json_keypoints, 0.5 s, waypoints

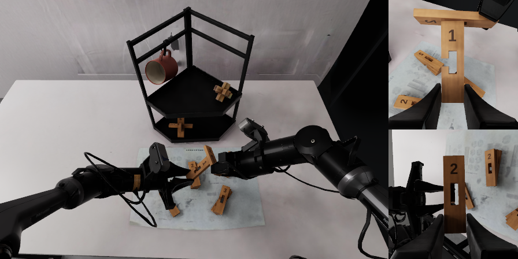R 239 -53 210, 12 72 -68, 13 -69 -71, 24. L 243 31 149, 24 -86 -45, -94 -33 13, 24. Camera 10 2 715, 57 2 -82, 2 -100 -1
{"right": {"points": [224.4, -139.4, 291.9, 236.1, -37.4, 226.0, 241.7, -67.8, 194.6]}, "left": {"points": [214.2, 134.4, 203.3, 221.8, 24.0, 152.0, 263.3, 38.5, 146.1]}}

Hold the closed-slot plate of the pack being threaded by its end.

{"right": {"points": [224.0, -138.2, 292.3, 236.1, -40.5, 221.9, 240.3, -62.2, 199.5]}, "left": {"points": [214.5, 127.4, 201.0, 227.6, 18.7, 149.4, 257.1, 28.9, 145.0]}}
